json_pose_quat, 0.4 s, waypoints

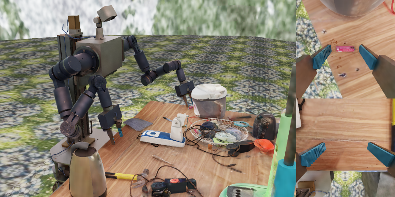R 307 -436 99, 28 -2 -96, 1 -100 2, 92. L 519 338 33, 39 -16 -91, -41 -91 -1, 61. Camera 950 -1740 846, -32 88 -34, 94 34 0
{"right": {"position": [0.307, -0.436, 0.099], "rotation": [0.011, 0.990, 0.007, 0.141], "gripper": 0.092}, "left": {"position": [0.519, 0.338, 0.033], "rotation": [0.040, 0.954, -0.209, 0.211], "gripper": 0.061}}

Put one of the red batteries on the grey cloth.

{"right": {"rotation": [0.011, 0.990, 0.007, 0.142]}, "left": {"position": [0.520, 0.338, 0.015], "rotation": [0.038, 0.954, -0.211, 0.210], "gripper": 0.059}}
